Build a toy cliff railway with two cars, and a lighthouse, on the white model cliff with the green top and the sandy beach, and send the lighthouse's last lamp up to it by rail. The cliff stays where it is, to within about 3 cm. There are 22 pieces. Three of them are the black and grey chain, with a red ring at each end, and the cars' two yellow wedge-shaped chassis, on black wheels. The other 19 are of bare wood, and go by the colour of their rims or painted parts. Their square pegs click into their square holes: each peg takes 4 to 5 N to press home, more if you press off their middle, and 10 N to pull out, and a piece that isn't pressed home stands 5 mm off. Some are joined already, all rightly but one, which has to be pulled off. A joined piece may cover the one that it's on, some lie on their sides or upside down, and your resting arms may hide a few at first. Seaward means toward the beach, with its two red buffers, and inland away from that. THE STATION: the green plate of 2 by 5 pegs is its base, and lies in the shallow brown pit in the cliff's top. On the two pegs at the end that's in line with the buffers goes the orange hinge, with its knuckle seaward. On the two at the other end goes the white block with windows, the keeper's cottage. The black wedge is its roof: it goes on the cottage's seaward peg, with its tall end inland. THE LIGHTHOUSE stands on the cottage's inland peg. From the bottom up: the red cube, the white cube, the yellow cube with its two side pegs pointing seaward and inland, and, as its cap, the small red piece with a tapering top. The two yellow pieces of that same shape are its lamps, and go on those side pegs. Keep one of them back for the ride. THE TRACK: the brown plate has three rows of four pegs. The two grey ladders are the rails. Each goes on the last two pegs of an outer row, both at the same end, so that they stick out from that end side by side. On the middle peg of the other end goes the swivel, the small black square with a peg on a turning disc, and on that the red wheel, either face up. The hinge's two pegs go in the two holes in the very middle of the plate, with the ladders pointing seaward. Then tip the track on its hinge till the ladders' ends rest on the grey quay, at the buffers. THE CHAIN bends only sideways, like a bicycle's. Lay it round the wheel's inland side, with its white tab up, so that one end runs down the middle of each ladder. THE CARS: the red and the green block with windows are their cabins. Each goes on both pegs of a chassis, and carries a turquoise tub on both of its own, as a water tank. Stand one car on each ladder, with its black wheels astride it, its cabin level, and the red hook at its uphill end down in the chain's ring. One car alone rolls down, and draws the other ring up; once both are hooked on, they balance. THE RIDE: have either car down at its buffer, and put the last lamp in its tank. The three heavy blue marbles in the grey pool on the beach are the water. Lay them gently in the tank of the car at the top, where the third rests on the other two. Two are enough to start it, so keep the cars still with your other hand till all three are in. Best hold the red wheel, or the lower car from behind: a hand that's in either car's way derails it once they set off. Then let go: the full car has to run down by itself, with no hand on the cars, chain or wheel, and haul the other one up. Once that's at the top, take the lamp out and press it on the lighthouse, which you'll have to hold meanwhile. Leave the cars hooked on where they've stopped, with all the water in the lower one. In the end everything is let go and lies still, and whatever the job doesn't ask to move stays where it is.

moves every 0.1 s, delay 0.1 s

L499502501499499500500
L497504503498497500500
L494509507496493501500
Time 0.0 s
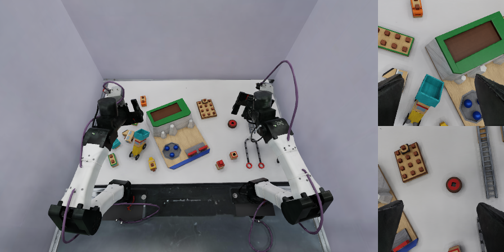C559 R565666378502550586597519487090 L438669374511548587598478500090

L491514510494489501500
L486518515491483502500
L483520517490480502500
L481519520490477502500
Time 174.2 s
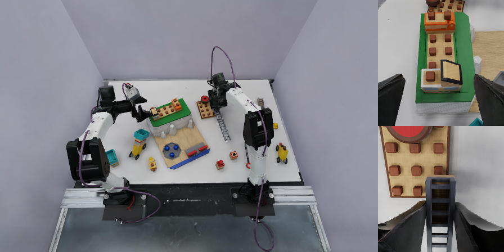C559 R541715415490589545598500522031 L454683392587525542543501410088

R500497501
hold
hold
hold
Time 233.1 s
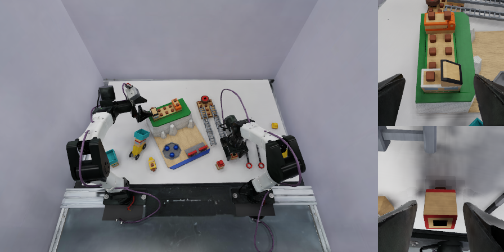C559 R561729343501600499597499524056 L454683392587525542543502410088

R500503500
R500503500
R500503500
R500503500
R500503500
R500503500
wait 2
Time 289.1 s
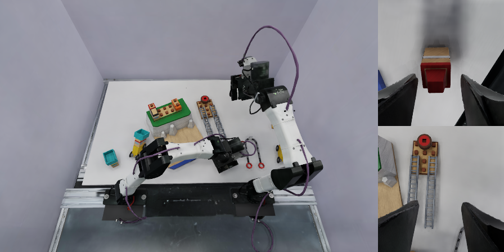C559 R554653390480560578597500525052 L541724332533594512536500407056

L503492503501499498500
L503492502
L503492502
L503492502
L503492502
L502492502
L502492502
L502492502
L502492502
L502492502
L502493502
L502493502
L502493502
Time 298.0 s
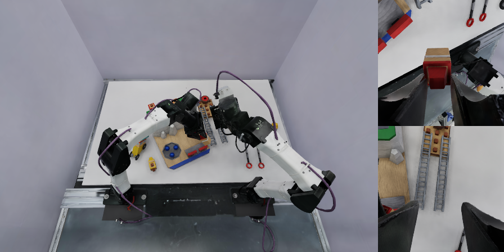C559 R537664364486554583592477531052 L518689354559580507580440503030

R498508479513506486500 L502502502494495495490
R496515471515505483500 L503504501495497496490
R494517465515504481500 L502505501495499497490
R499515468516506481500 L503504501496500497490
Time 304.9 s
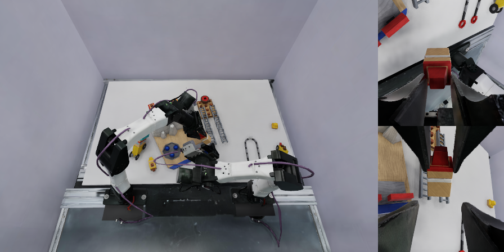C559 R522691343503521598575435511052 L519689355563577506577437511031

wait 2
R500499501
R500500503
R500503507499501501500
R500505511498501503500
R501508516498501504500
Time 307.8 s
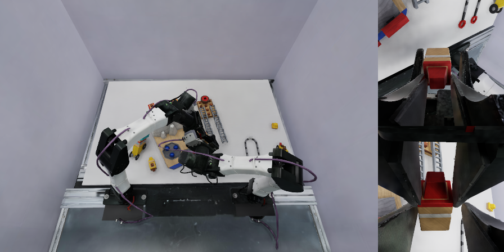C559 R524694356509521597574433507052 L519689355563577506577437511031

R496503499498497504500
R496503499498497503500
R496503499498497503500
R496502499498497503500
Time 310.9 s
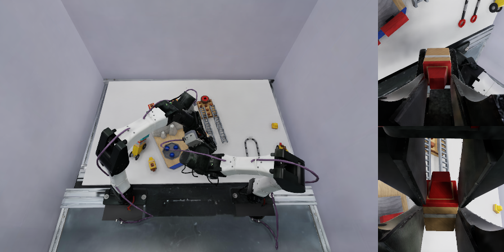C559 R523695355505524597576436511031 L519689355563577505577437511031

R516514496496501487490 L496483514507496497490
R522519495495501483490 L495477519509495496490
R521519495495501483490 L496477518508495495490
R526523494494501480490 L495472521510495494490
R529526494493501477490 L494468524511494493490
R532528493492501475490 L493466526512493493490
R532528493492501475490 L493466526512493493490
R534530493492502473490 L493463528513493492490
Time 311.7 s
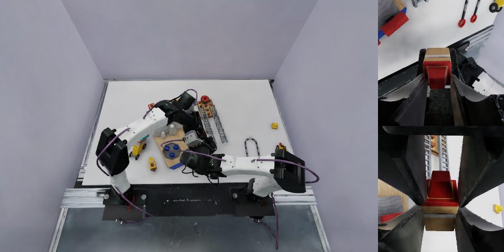C559 R524696355506524597575435512031 L518689355563577506576437512031

R530526494492502475490 L494462527513493492490
R516515496495501484490 L501465518512497492490
R512512497496500488490 L505469513511498493490
R510511498497500490490 L506470512511499493490
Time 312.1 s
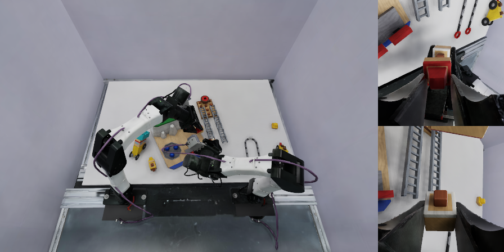C559 R532702353512528595561423515031 L514685361563576514575435514031

R509512498497500490490 L506470512511499492490
R507509498497500491490 L506470511511499492490
R505508499497500493490 L506471510510499492490
R504507499498501493490 L506473509509499493490
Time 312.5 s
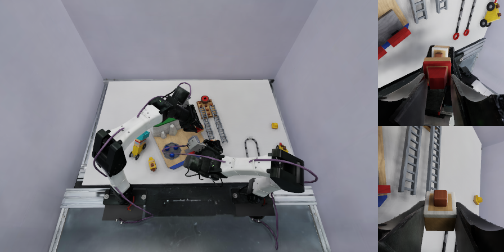C559 R533703353513529595559421516031 L515685362564576516574435513031

R503507499498500494490 L505474508509500493490
R503507499498500494490 L505475508509500494490
R503506499498500495490 L505475508509500494490
R502506499498500495490 L505475508509500494490
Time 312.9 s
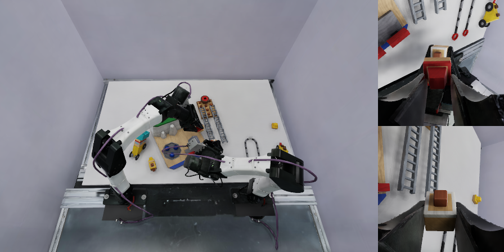C559 R534703353513529595557420517031 L515684362564575516574434513031

R502506499498500495490 L505475508508500494490
R502506499498500495490 L505475508508500494490
R502506499498500495490 L505477507508500494490
R502506499498500495490 L504481506507500495490
R502505499499500496490 L503483506506500495490
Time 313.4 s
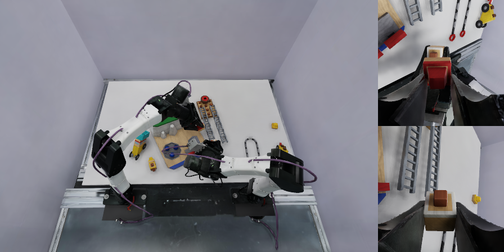C559 R534704353514529595556419517031 L515682363565574518573433511031

R501503500 L503484505506500496490
L503484505506500496490
L503485505506500496490
L503485505506500496490
L503485505506500496490
L503485505506500496490
L503485505506500496490
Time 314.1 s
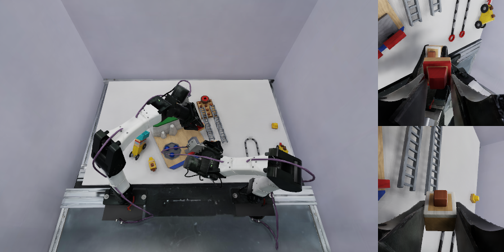C559 R534705353515530594554418518031 L515682363565574518573433511031

L503486504505500496490
L502489503504500497490
L502494502
L502498502
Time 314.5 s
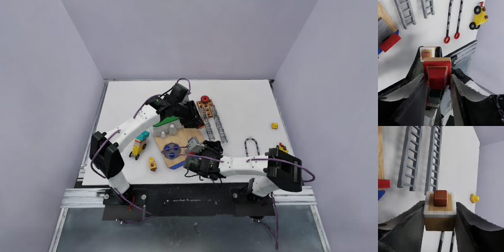C559 R534705353515530594554418518031 L516678364568570522571430508031

L501500501
L501500501
R502498499499501501490
R504498499498501502490
R510495497494503506490
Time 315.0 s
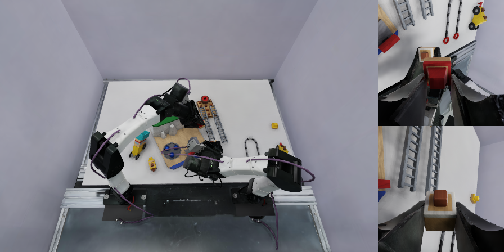C559 R534705353515530594554418518031 L516678364568570522570429508031

R514492496491504510490
R520486493487505516490
R522481492485506520490
R522480490483507522490
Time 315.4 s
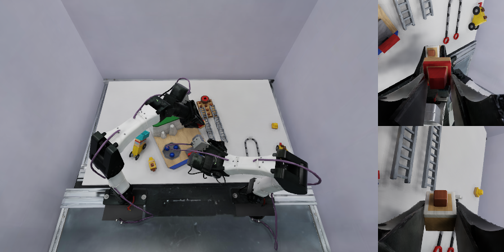C559 R540704352517538591559422522031 L516678364568570522570429508031

R521480489481507523490
R521483488480506522490
R522484486479505522490
R521484485479505522490
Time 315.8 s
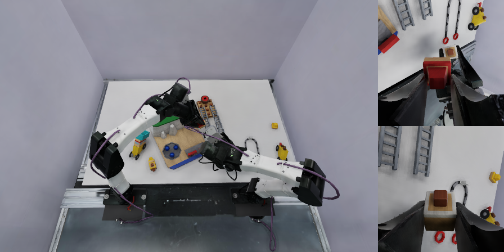C559 R547699351516552584574437525031 L516677364568570522570429507031

R519483484479504523490
R517483484480503522490
R516483484480502522490
R512484488481500521490
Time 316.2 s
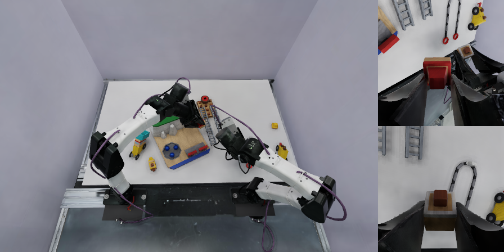C559 R558695349512570570589461525031 L516677364568570522570429507031

R508485494482499520490
R501490506484497519490
R495493517486496519490
R490496526489495518490
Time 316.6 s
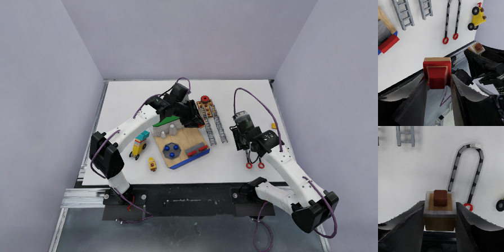C559 R565693348506581558595478521031 L516677364568570522570429507031

R486495532492494517490
R484493528496494514490
R483487525502494512490
R484483518505495510490
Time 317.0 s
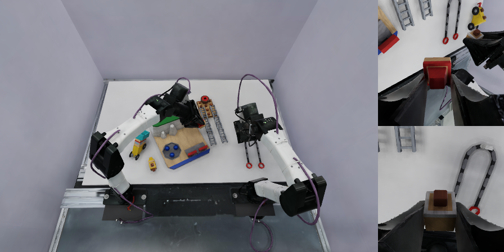C559 R566698356497590543598493521031 L516677364568570522570429507031

R487483513506495508490
R489483511506496506490 L498499499
R490483510506497505490 L496497499
R491484510505497505490 L489498495499499502490
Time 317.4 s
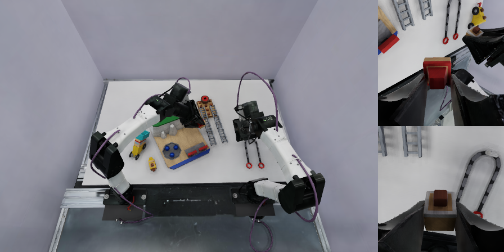C559 R565697357493590543597497523031 L516677364568570522570429507031

R491484509505497505490 L481498491499498504490
R491484509505497505490 L469505483499496509490
R491484509505498505490 L458510476499495513490
R491484509505498505490 L460514476499495513490
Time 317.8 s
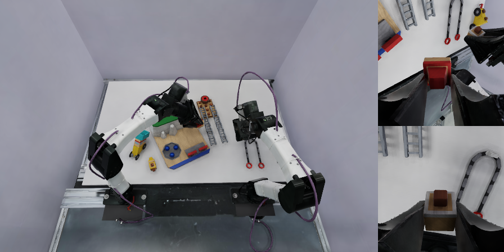C559 R565697357493590542597497523031 L513677363566571524572431507031

R491484509505498505490 L458523474498495515490
R492484509505498505490 L458531475497494517490
R492484508505498504490 L456538473496493519490
R492484508506498504490 L454537472496493520490
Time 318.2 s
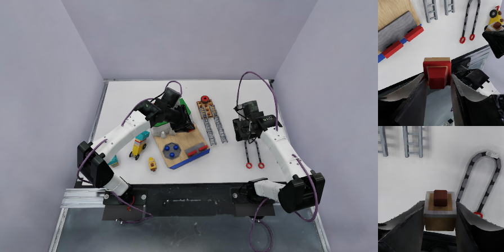C559 R565697357493590542597497523031 L503679358557577529578438510031

R492484508505498504490 L454535472497493521490
R492484508505498504490 L455534471497493520490
R492484508505498504490 L455536469497493521490
R492484508505498504490 L453537469497493521490
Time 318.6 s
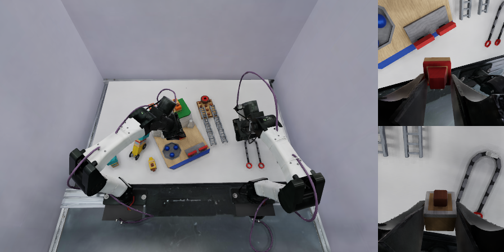C559 R565697357493590542597497523031 L494685353545583531585449514031

R492484508505498504490 L453536470497492521490
R492486507505498504490 L452535470497492521490
R494492504503498503490 L451536470497491521490
R496497501 L452535470497491521490
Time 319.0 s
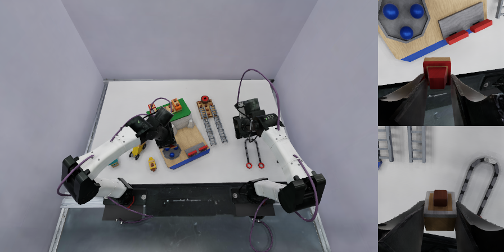C559 R563694359490588546597498524031 L482694345529590534592464518031

R497498501 L450536470497490522490
R498498501 L451534471497490521490
R498498501 L453532473497490521490
R498498501 L459526478497491518490
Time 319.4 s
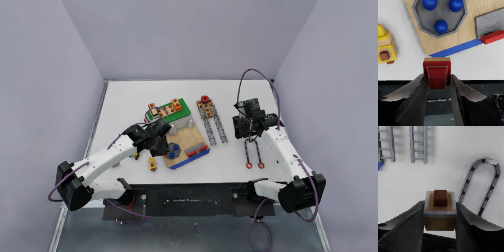C559 R563694359490588546597499524031 L472701338513593535595478523031

R498498501 L464523481498492516490
R498498501 L466522482498493514490
R499498501 L467521482498493514490
R499498501 L469519483497494513490
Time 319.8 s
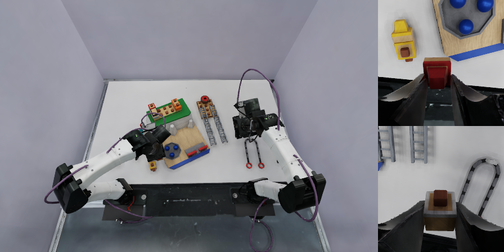C559 R563694359490588546597499524031 L467705335504593536595485526031

R499498501 L472516485497494512490
R498498501 L473516485497495512490
R498498501 L473516484497495512490
R498498501 L474515484498496511490
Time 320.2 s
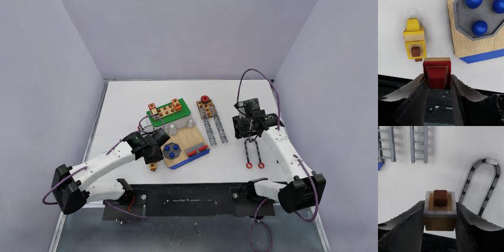C559 R563694359489588546597499524031 L463707334499593536595490529031

R499498501 L473515485497496511490
R499498501 L475514486497496510490
R499498501 L478512488497496510490
L480511489497496509490
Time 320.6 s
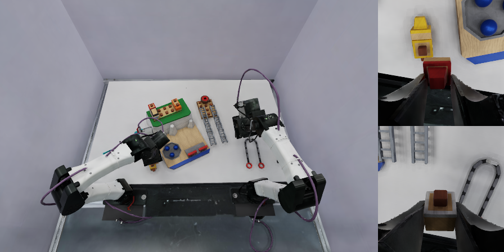C559 R563694359489588546597499525031 L461708332496593536595492530031

L480511489497497509490
L481511490497497509490
L481511489497497509490
L481511489497497509490
L481511489497497509490
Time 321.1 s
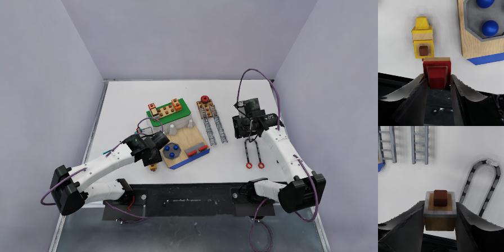C559 R563694360489588546597499525031 L461709332495593537595493531031

L481511489497498509490
L481511490497498509490
L481511489497498509490
L481511489497498509490
L481511489497498509490
L480511489497497509490
L480511490497497508490
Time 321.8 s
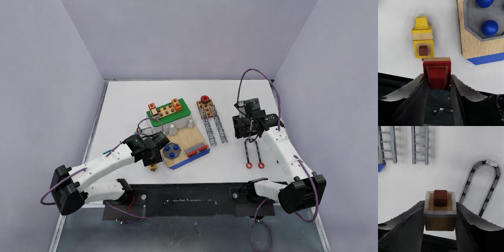C559 R563693360489588547597499525031 L461709332495593537595493531031

L482509491497498507490
L487506493498498506490
L488505494498498505490
L488505494498498505490
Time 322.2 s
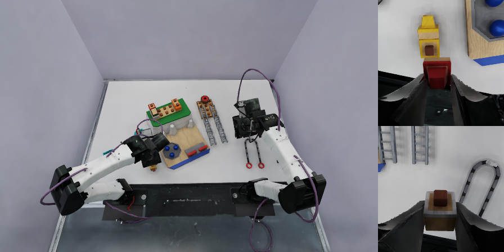C559 R563693360489588547597499525031 L459710331492593536595496532031

L488505494498498505490
L488505494498498505490
L488505494498498505490
L488505494498498505490
L489505495498498505490
L492504496499499504490
L495502498
